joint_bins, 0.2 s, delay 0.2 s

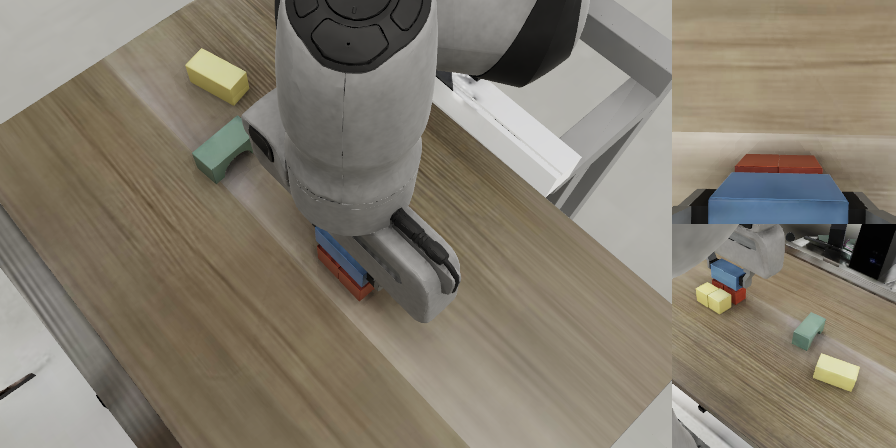R joints 17 13 6 -163 -17 175 83, 311 156 53, 0 0 -100, 1 -100 0, 61. Camera 470 323 558, -29 -34 -90, -75 66 -1

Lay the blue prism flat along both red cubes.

128 128 128 128 128 128 128 184
